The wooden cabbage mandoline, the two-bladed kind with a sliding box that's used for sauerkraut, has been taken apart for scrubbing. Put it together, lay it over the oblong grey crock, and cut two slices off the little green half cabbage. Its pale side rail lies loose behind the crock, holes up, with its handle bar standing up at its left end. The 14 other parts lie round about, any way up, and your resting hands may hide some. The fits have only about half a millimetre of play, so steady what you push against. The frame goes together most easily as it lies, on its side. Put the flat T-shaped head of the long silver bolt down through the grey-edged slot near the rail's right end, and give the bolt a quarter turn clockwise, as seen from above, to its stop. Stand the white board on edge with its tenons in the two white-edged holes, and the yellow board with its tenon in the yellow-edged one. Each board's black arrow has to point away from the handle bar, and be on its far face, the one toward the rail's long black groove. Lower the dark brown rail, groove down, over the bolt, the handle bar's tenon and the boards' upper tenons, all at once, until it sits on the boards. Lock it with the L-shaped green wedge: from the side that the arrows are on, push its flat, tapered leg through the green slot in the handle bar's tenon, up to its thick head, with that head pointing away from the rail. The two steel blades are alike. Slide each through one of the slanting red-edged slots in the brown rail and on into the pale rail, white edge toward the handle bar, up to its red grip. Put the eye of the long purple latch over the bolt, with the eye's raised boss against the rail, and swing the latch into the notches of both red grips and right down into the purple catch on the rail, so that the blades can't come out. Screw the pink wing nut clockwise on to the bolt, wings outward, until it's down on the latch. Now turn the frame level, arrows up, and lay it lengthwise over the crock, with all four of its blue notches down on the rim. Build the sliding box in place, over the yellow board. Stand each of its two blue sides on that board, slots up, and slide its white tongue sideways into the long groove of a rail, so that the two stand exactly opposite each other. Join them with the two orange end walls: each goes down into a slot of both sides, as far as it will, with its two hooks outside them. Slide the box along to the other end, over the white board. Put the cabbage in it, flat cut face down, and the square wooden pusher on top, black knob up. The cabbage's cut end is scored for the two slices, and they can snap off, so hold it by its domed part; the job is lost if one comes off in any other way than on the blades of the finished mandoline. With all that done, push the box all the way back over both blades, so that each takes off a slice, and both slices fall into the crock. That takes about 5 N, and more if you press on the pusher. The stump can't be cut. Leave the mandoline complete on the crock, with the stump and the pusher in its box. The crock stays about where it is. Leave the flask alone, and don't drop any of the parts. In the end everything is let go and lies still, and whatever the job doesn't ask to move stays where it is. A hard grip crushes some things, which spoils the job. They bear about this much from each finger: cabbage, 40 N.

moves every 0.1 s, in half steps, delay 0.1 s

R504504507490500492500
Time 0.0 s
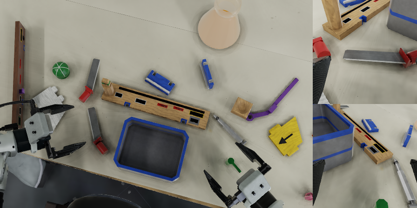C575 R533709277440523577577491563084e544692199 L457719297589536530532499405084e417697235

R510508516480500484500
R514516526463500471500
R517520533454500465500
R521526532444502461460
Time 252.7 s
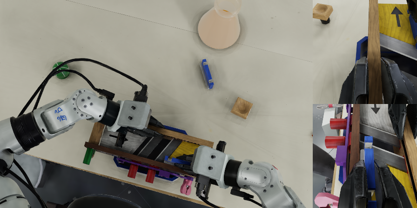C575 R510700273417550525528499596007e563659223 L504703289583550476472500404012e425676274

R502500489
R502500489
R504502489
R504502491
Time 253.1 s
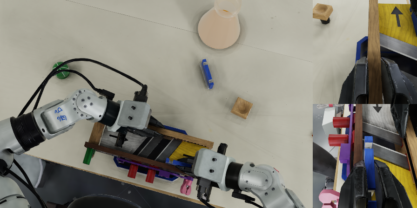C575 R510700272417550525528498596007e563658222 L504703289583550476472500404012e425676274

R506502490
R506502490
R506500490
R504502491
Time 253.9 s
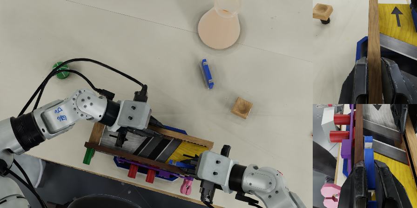C575 R512700272417550526529497596007e563656221 L504703289583550476472500404012e425676274

R499502494
R499502494
R499502494
R499502494
R499500494
R499500496
R499502496
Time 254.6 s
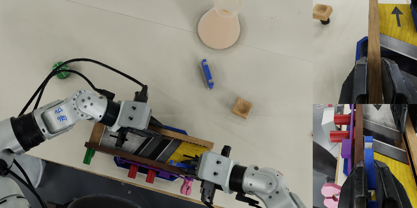C575 R512700271417550526529498596007e563656221 L504703289583550476472500404012e425676274

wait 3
R500500500
R500500500500500500515 L500502500498500500515
R500500500498500500515 L500502500498500500515
R501500504500502500511 L498500500500500500511
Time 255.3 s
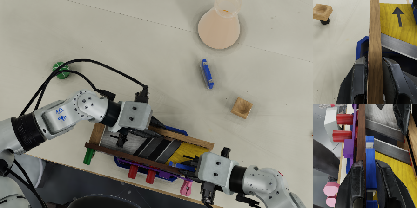C575 R511700270416550523527500596015e563656221 L504703289583550476472500404019e426676274

R503496512504504499500 L496498499
R503494512506504499500 L498498498
R502496510 L498496498
R500496508 L500496498
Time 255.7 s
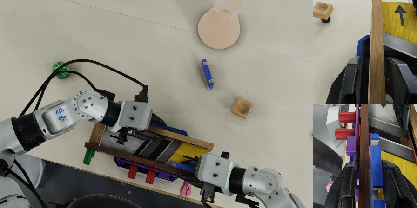C575 R512701270417550523528501596021e563656221 L504704289583551477473500404025e425676274

R497486505 L492492500
R493476504 L484488503500500500500
R486464503 L475482505
R484456503 L469476507
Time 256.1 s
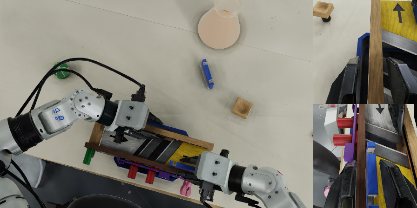C575 R511698271417550525528499596021e563655221 L502703289583551477473501404025e424675274

R499464525502510502500 L463472508
R512478545503520503500 L461470508
R530492583508538507500 L475478505
R543500612510550510500 L490488502
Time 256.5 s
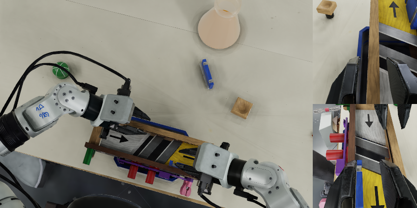C575 R510692276418548531535498594021e563654222 L495699291582552477473501404025e420672272

R554512625510558508500 L500496500
R560520628508562507500
R564534623501564506500
R565544621497566505500
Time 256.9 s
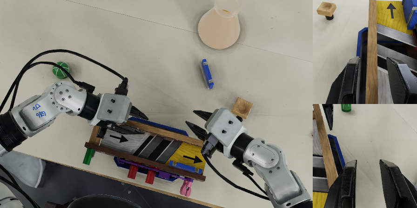C575 R518694298431540560564496577021e563663228 L495698291583551476472501404025e420671272

R564558615492566502500
R563568609489566498500
R553580593486562493500e458558560
R544584581483556489500e450554560
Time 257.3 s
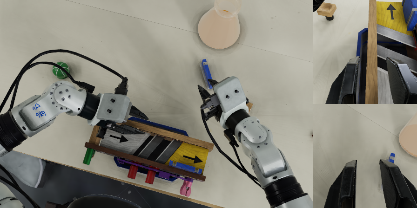C575 R526705317457542580588502547021e558673239 L495697291583550476472500404025e420671271

R533564558487540486500
R529540541493526487500
R519516520498512490500
R506504511501504494500
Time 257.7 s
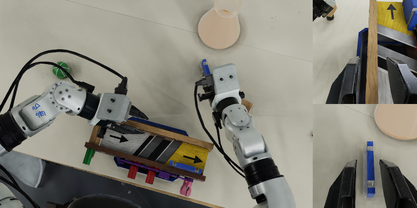C575 R531717326478551583597501525021e551680246 L495697291583550476472500404025e420671271

R499494506
R495490507
R493490506
R493490506
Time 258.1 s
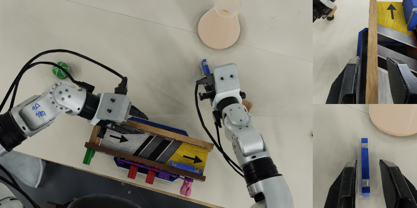C575 R532718327480552583597500523021e551680247 L495697291583550476472500404025e420671271

R495492503
R497494503
R497498503
hold
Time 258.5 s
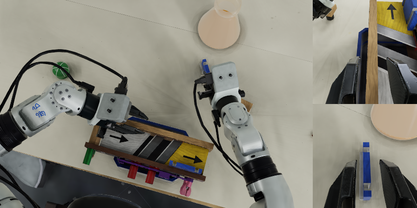C575 R531717327480551584597499524021e550680247 L495697291583550476472500404025e420671271

hold
hold
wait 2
R498508509
R493516516
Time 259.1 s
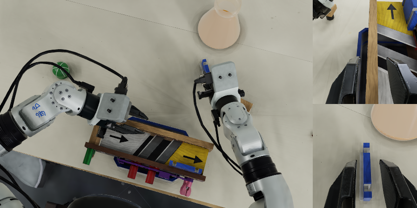C575 R531717328480551584597499524021e550680247 L495697291583550476472500404025e420671271

R497514513
R501516512
R499516513502500502500
R497518513
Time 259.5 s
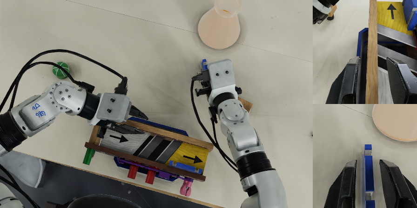C575 R530720330480551584597499524021e548682250 L495697291583550476472500404025e420671271

R502512508
R502510508
R500510508
R498512509
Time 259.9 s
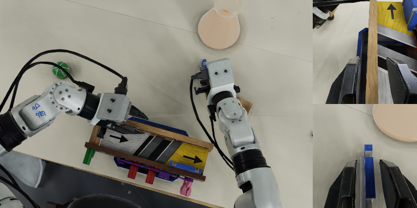C575 R530722332479550584597500524021e545683251 L495697291583550476472500404025e420671271

R497512507
R497512507
R499506504500500498479
R498502502500498498479
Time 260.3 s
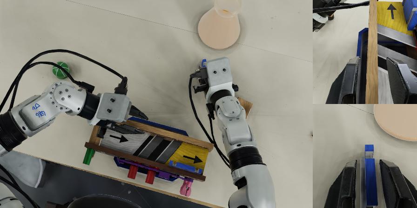C575 R529724333480550584597500524015e543683253 L495697291583550476472500404025e420671271

R498500500500498498491
R500502500500498500494
R500502500500500500494
R498500500500500500494
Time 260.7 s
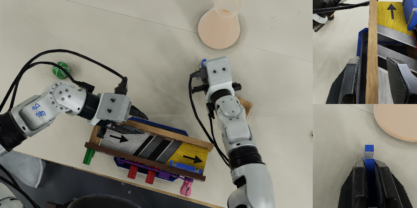C575 R529724333479550584597500524007e543683253 L495697291583550476472500404025e420671271

hold
R496502499
hold
hold
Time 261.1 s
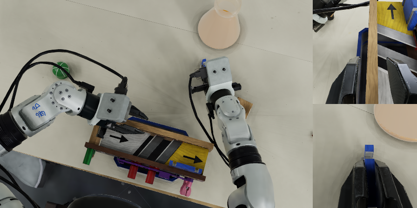C575 R529724333479550584597499524007e543683253 L495697291583550476472500404025e419671271

R498488500 L496488511509496496500
R500476500 L494476522521490491500
R486456493508496507494 L491458535537482482540
R479440488517494513494 L492446539548478477540
R452408478530488524494 L491436543554474474540
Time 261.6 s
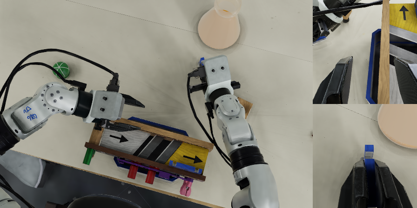C575 R527720333477548584596500527007e545682252 L493694296587548490482514403050e417670269

R433382474540482532494 L495428544556476474522
R428360471547482537494 L494428546556474474509
R424356469548482541494 L492430547556474474500
R427356467546486543494 L491434543554476476500
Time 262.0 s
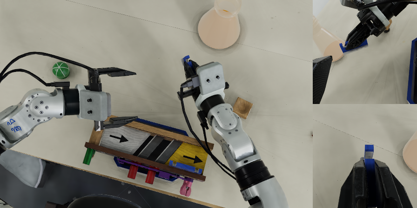C575 R515702328461524589592510538007e550683246 L490683305592533519503544410081e412668264

R429358464542486544494 L492436541550478477500
R433366465540488543494 L497448531541482483500
R433378465536488541494e472528504 L499462525532486487500
R451408472526492533494e473528506 L501480512517492492500
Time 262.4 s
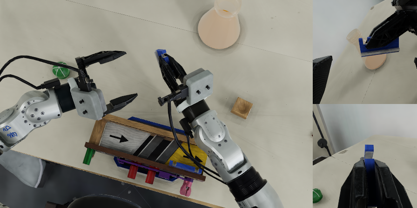C575 R501678322451491587584522550007e549686244 L489674312591515539521565427081e411668263

R465432479521496522494 L501492504507498496500
R487464488513500512494
R499484494505502505494
R506494499
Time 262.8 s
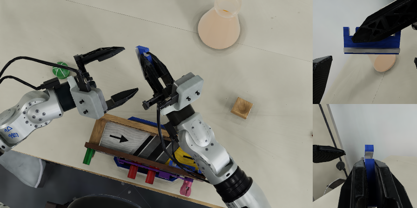C575 R494668319450475583579527556007e545689245 L489672313590511541524568431081e412669263

R506498499
R506500501
R506500499
R504502499
